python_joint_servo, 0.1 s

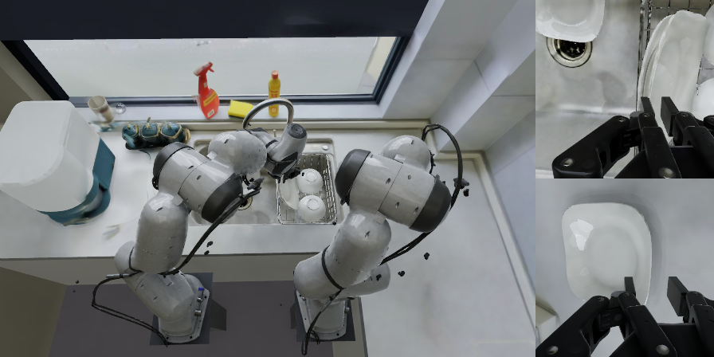R joints 5 8 -39 -149 -84 158 41, 362 -544 297, 4 -56 -83, -6 82 -56, 40. L joints -43 28 2 -117 5 141 133, 444 -119 260, -1 10 -100, 2 -100 -10, 17. Camera -147 -45 1421, 46 -1 -89, -2 -100 1
right.servo_j([0.080, 0.143, -0.680, -2.606, -1.472, 2.766, 0.719])
right.gripper.move(0.040)
left.servo_j([-0.756, 0.495, 0.039, -2.039, 0.079, 2.458, 2.323])
left.gripper.move(0.017)

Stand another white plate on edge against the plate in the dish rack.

left.servo_j([-0.754, 0.493, 0.037, -2.041, 0.080, 2.456, 2.330])
left.gripper.move(0.021)
